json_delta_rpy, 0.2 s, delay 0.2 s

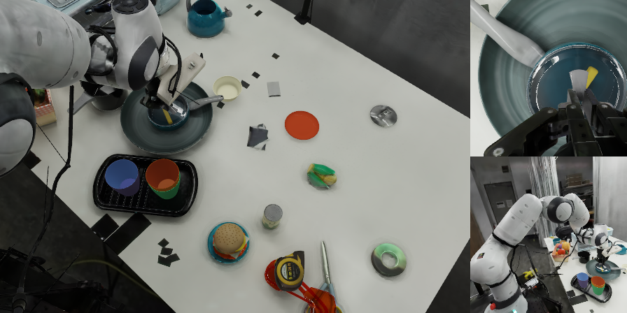R 689 -33 63, 5 -5 -100, -97 22 -6, 12. Camera 192 -431 929, 43 17 -88, 39 -92 1

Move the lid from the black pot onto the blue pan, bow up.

{"arm": {"position": {"x": 0.0, "y": -0.1, "z": -1.2}, "rotation": {"roll": 0.3, "pitch": 0.4, "yaw": 0.0}, "grip": 0.55}}
